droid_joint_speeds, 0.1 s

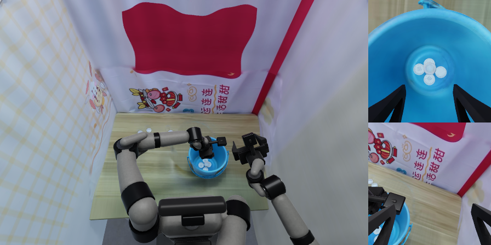R joints -153 120 -125 -142 78 40 11, 281 -246 429, 93 6 -35, 17 -94 29, 89. L joints -72 18 -75 -107 59 60 -12, 340 -129 190, 2 -37 -93, -100 -5 0, 56. Camera -106 23 1179, 54 -2 -84, -5 -100 -1

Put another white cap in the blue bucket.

[0.00, 0.00, 0.00, 0.00, 0.00, 0.00, 0.00, 0.01, -0.05, 0.50, 0.17, -0.15, 0.18, -0.05, 0.07, 0.37]
